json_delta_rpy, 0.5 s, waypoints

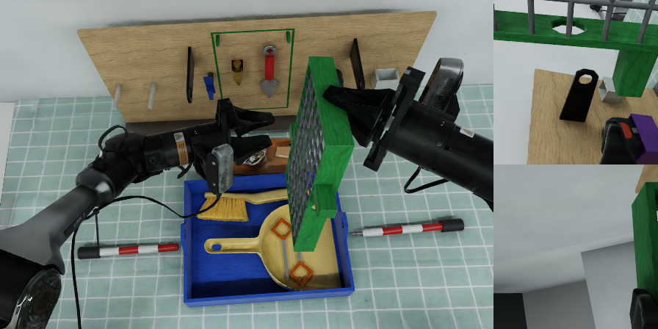R 304 -97 442, 54 84 -3, -20 9 -98, 5. L 375 -17 255, 30 -94 -18, -28 9 -95, 43. Camera 12 -9 858, 45 3 -89, 0 -100 -4

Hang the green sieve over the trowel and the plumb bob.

{"right": {"position": {"x": 5.3, "y": -1.7, "z": -1.9}, "rotation": {"roll": -0.1, "pitch": 0.1, "yaw": -0.6}, "grip": 0.00}, "left": {"position": {"x": -13.6, "y": -7.4, "z": 8.6}, "rotation": {"roll": -1.2, "pitch": -4.8, "yaw": -4.1}, "grip": 0.44}}
